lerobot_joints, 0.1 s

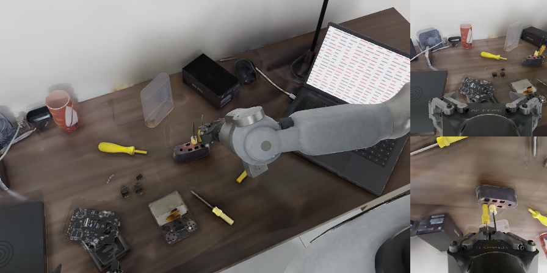R joints -17 66 -52 104 -83 16 -73, 521 10 105, 67 12 -74, -15 99 3, 3. L joints 129 -72 -75 -135 -28 31 31, 296 353 171, 78 -19 -60, -24 -97 0, 102. Camera 5 233 971, 48 -22 -85, -41 -91 0
{"right_j1.pos": -17.0, "right_j2.pos": 65.5, "right_j3.pos": -52.1, "right_j4.pos": 104.2, "right_j5.pos": -83.2, "right_j6.pos": 15.8, "right_j7.pos": -72.8, "right_grip.pos": 3, "left_j1.pos": 128.9, "left_j2.pos": -71.9, "left_j3.pos": -74.6, "left_j4.pos": -135.0, "left_j5.pos": -27.9, "left_j6.pos": 30.9, "left_j7.pos": 30.6, "left_grip.pos": 100}

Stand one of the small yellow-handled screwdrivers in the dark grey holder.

{"right_j1.pos": -16.9, "right_j2.pos": 65.7, "right_j3.pos": -51.9, "right_j4.pos": 104.0, "right_j5.pos": -82.9, "right_j6.pos": 15.9, "right_j7.pos": -72.8, "right_grip.pos": 0, "left_j1.pos": 128.9, "left_j2.pos": -71.9, "left_j3.pos": -74.6, "left_j4.pos": -135.0, "left_j5.pos": -27.9, "left_j6.pos": 30.9, "left_j7.pos": 30.6, "left_grip.pos": 100}
